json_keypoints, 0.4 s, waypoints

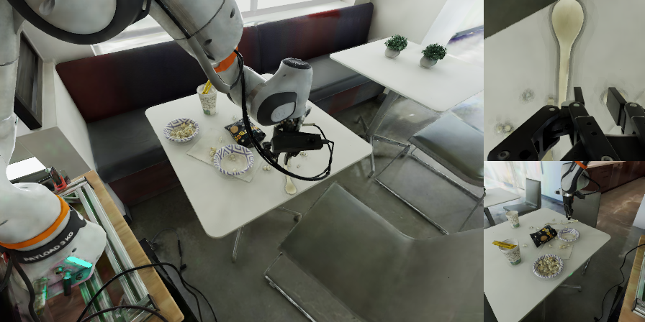R 617 -151 72, 2 -3 -100, -80 60 -4, 31. Camera 176 -430 646, 44 49 -75, 75 -67 1
{"arm": {"points": [614.4, -147.0, 191.5, 636.9, -166.2, 72.5, 596.3, -135.9, 70.7]}}

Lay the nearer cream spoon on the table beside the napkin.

{"arm": {"points": [636.5, -178.3, 172.5, 655.0, -194.5, 52.5, 616.4, -163.1, 52.6]}}
